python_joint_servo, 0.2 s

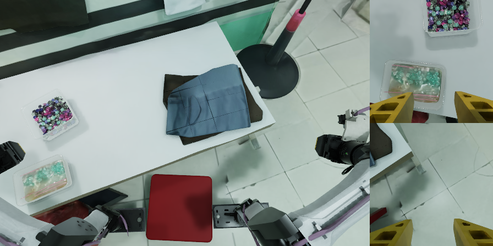R joints -59 79 88 -78 -17 -43, 190 -447 255, 43 -14 -89, -22 -97 5, 38. L joints 57 77 89 -75 13 24, 193 458 270, 43 24 -87, 50 -87 0, 38. Camera 55 -36 832, 36 0 -93, -4 -100 -1
right.servo_j([-1.023, 1.373, 1.535, -1.362, -0.300, -0.754])
right.gripper.move(0.038)
left.servo_j([0.992, 1.350, 1.554, -1.305, 0.227, 0.416])
left.gripper.move(0.038)

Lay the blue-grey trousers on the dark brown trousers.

right.servo_j([-1.017, 1.379, 1.555, -1.421, -0.355, -0.775])
left.gripper.move(0.039)
